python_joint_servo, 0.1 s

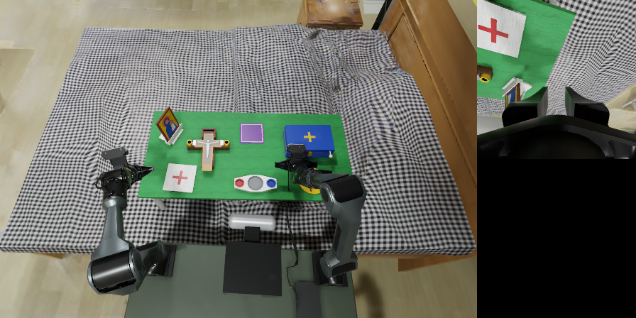R joints 19 116 -47 35 -19 -21, 435 -196 309, 70 2 -71, -4 100 -1, 15. L joints 21 68 -42 2 39 0, 262 397 460, 49 18 -85, -34 94 0, 21. Camera -138 21 1347, 47 1 -88, 5 -100 2
right.servo_j([0.330, 2.020, -0.821, 0.619, -0.331, -0.375])
right.gripper.move(0.015)
left.servo_j([0.358, 1.179, -0.730, 0.033, 0.680, -0.006])
left.gripper.move(0.021)

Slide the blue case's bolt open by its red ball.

right.servo_j([0.366, 2.027, -0.831, 0.663, -0.335, -0.393])
right.gripper.move(0.010)
left.gripper.move(0.022)
